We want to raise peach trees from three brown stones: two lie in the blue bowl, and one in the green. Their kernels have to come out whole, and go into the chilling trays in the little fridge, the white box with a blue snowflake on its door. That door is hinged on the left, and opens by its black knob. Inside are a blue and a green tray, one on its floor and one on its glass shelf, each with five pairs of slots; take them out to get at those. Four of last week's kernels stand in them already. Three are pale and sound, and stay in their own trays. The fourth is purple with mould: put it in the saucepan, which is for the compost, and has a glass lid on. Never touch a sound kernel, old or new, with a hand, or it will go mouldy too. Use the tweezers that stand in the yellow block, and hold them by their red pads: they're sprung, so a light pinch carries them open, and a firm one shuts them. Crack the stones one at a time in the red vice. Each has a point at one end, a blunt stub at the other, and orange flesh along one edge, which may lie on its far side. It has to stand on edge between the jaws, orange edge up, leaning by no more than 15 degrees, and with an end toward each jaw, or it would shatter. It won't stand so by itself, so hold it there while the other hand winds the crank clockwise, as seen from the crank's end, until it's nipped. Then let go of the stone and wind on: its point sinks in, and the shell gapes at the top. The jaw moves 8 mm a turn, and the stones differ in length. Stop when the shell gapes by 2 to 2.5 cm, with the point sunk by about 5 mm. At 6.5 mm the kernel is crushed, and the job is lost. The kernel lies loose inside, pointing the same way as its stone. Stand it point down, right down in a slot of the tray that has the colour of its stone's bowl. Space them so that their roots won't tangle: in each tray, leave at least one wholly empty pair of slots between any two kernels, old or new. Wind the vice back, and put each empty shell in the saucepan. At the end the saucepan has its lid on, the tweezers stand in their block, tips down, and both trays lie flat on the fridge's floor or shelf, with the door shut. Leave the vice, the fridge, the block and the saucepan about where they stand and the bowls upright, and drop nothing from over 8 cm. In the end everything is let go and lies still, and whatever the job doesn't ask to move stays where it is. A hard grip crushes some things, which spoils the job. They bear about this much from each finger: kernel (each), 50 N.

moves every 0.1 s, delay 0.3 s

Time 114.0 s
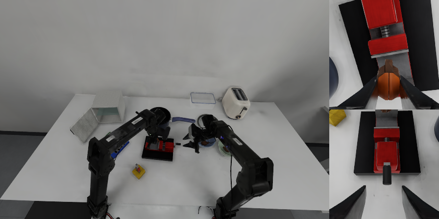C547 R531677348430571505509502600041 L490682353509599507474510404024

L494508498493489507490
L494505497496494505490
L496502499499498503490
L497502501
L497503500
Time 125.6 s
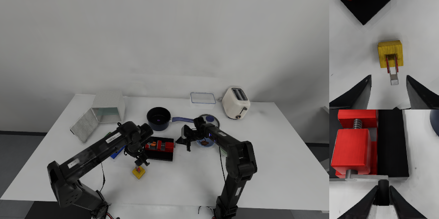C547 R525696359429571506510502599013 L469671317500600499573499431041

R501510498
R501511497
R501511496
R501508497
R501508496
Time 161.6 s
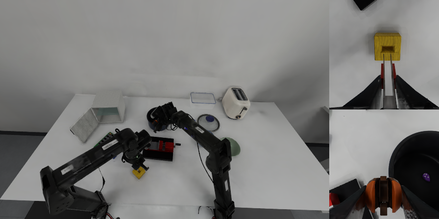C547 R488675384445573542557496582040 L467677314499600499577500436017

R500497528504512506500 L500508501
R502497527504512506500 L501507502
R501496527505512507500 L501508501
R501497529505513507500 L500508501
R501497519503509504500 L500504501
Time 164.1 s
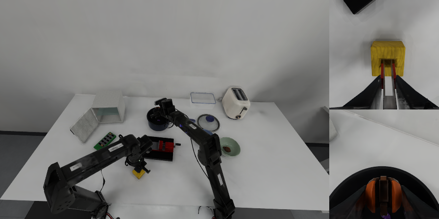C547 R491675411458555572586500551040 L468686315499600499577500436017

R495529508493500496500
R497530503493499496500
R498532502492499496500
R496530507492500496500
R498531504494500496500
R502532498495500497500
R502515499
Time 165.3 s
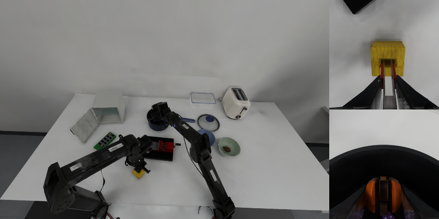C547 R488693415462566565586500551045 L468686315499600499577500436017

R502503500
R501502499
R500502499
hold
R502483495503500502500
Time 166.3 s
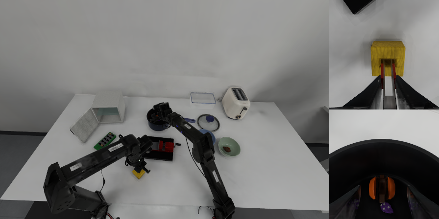C547 R491685412460562568586500550054 L468686315499600499577500436017

R526488487496508501500
R534488485495510500500
R537486484495511500500
R524489490497508501500
R523494490496508501500
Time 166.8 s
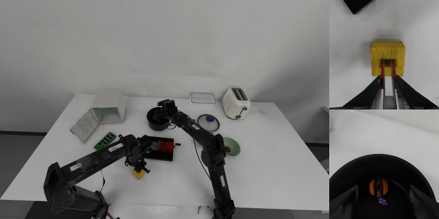C547 R499675406463560571590504544061 L468686315499600499577500436017

R529497485494509500500
R537494483494511500500
R526492490497507500500
R524496490497507500500
R529500485495508500500
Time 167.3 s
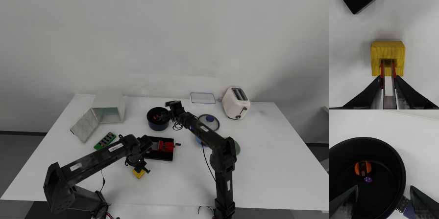C547 R513673399473567569595507530061 L468686315499600499577500436017

R537499483494511500500
R525495490497508500500
R524497489497507500500
R529499484496508501500
R537499482495511501500
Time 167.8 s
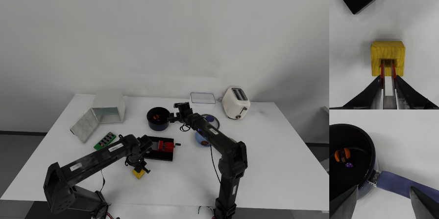C547 R525674394481572567598510518061 L468686315499600499577500436017

R524496489497507500500
R523498488496507500500
R529499485495509500500
R537499482494511500500
R524498488497507500500
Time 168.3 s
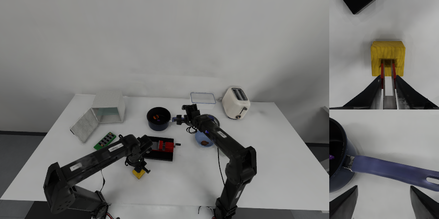C547 R537675387488577563599511506061 L468686315499600499577500436017

R523499487497507500500
R528499484495508500500
R537498482494510500500
R524498487496507500500
R522499486496506500500
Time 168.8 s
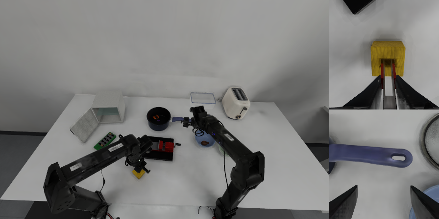C547 R550676380495582557599512491061 L468686315499600499577500436017

R527500484495508500500
R536500481494510500500
R523499487497506499500
R522499486496506500500
R528499483495508500500
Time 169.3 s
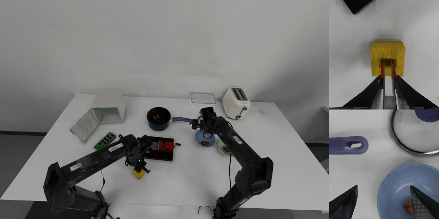C547 R564677373502587549597511476061 L468686315499600499577500436017

R537500480494510500500
R523499486496506499500
R521500486496506500500
R527500483495508500500
R536501480494510499500
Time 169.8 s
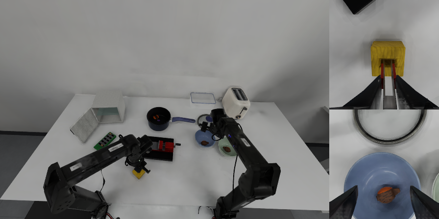C547 R576678367507591541593509464061 L468686315499600499577500436017

R522500486496506499500
R521503486496506500500
R526506483495507500500
R531507481494509499500
R520503486496505499500
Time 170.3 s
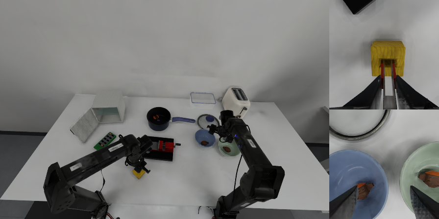C547 R587680361511594533588507453061 L468686315499600499577500436017

R516504489496504499500
R516505489496504499500
R516505489496504499500
R513504491497503499500
R511503492498502499500
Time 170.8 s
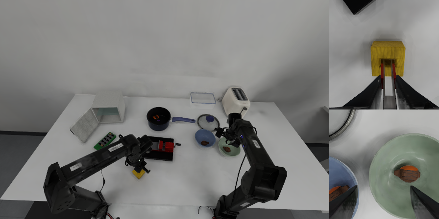C547 R598684355514596525582503442061 L468686315499600499577500436017

R509502493498502499500
R507501494
R507501494498501499500
R507501494498502499500
R507501494
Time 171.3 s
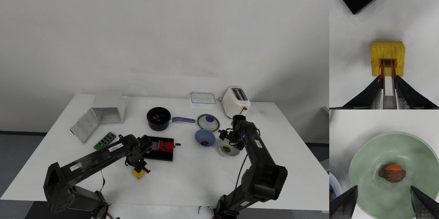C547 R603686352515597521579501439061 L468686315499600499577500436017

R505500496
R503499497
R502498498
R501498498
R501498499
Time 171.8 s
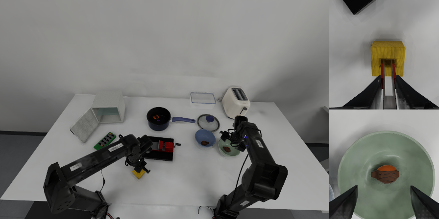C547 R605687351515597519578500437061 L468686315499600499577500436017

R501497499
R501498499
hold
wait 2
R501510501
R502520502499499500500
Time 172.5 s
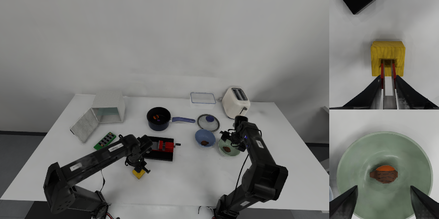C547 R605686350516597519578500437061 L468686315499600500577500436017

R503527503
R503529503
R502526503
R501522504
R501517504
R501514503
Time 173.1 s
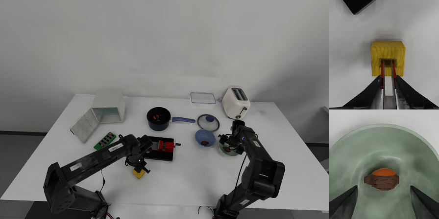C547 R605698350516597517578499438061 L468686315499600500577500436017

R500508502
R500504502
R500502501
R500502501
R500502501500500501481
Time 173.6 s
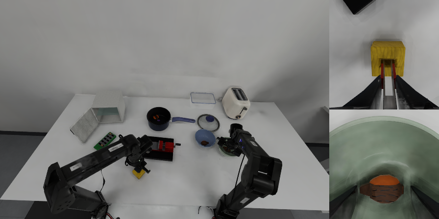C547 R606703350516597518578499438061 L468686315499600500577500436017

R500502501500500501481
R500501500500500501490
R500501501500500501494
R500501501500500500494
R500501500500500500494
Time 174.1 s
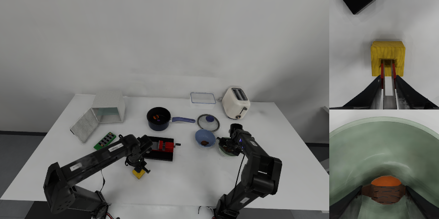C547 R606703351516597518578499438048 L468686315499600500577500436017

R500500500500500500504
hold
R499486500
R499471500
R500470500
R496469498501499501500
R492467496500497501500
R484468498504491503500
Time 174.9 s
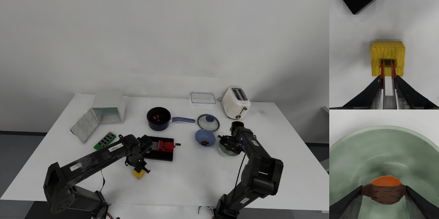C547 R606696352516597519578500438048 L468686315499600500577500436017

R477475498507485505500
R471481498509482506500
R469483499509481506500
R469484501510481506500
R469485501510481506500
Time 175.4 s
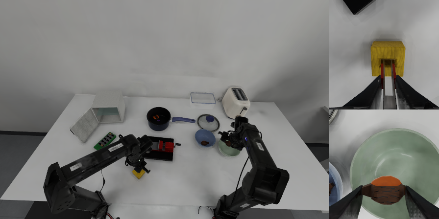C547 R599684351506596528587509451048 L468686315499600500577500436017

R467486501510480506500
R467487501511480506500
R466489501511481506500 L500500500500501500528
R466489501511481506500 L499500500500501500528
R465489501511481507500 L499500498499501500516
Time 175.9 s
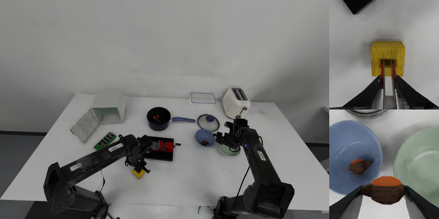C547 R584679351486590541595523480048 L468686315499600500577500436017

R465490501511480507500 L498500498
R465490500511481507500 L498485498
R466489500512481506500 L498470498
R477490500509487504500 L499475499
R477490501509487505500 L497478497
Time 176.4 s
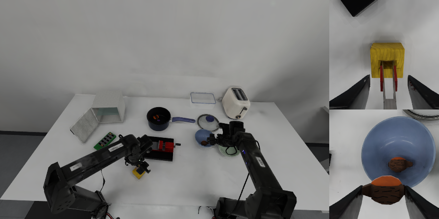C547 R569677351464581546593534512048 L468685315499600499577500436044

R472491500509484506500 L498474498
R465489499511481507500 L503477506501503497500
R464489499511480507500 L507487513503506495500
R465489499511481507500 L513490522505510492500
R466490499511481507500 L519487530506513490500
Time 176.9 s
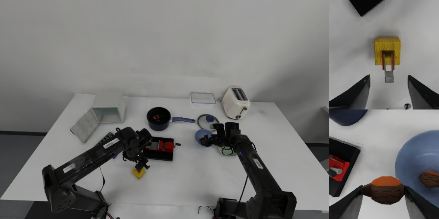C547 R556674352447572545584538538048 L469672316501600501576499435044

R477492499508487505500 L515490522505510492500
R478491499508487505500 L514491522505511492500
R473490498509485506500 L517488526506513490500
R477491498508488505500 L515491522505510491500
R477490498508487506500 L516491522505511491500
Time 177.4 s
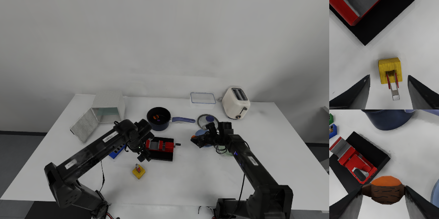C547 R544672352432562539569538562048 L475668326514599506565495424044

R473491498509484506500 L518488527506513490500
R478491498507487505500 L515490522506510491500
R477488499509487506500 L516490521506511491500
R473488498510485507500 L519488526506513489500
R478490498508488506500 L515490522505510491500
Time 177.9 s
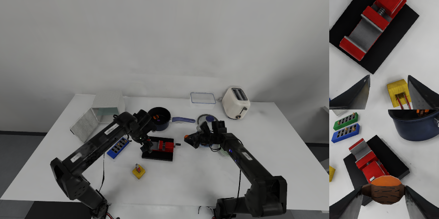C547 R533671351420553529552535578048 L482664337529595510551494414044

R478489498508487505500 L515490521505511491500
R473488498509484506500 L519487526506513489500
R478490497507487506500 L515490521505510491500
R478491496508487506500 L508495509514526499500
R473490497509484507500 L504497501524544505500
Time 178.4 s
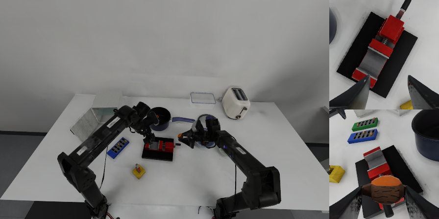C547 R522669352412544518532529590048 L489659348544589511535494407044

R467492496511481508500 L503498500530555507500
R467494495511480508500 L503498500531557507500
R470496495510481508500 L503498500529554507500
R475497496508484507500 L503499500525547506500
R480498495506487506500 L503499499521539504500
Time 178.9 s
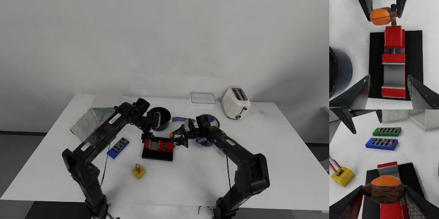C547 R509668352406535500507518598048 L490658351547588512474526407044

R488496495504492504500 L503499499512524502500
R491496495503493503500 L502499498510519502500
R490496496503493504500 L502499498509518501500
R489498495502493504500 L502499498509518501500
R491498496502494503500 L502499498508516501500
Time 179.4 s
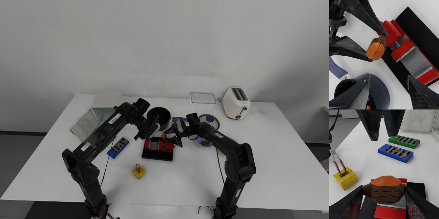C547 R501669351406531487489508599048 L490658351547587512430545444044

R492496496502494503500 L502499498507515501500
R492496496502494503500 L502499498507515501500
R491497495501494503500 L502499498507515501500
R494497496500495503500 L502499498505511501500
R497496496500497502500 L502500498502505500500
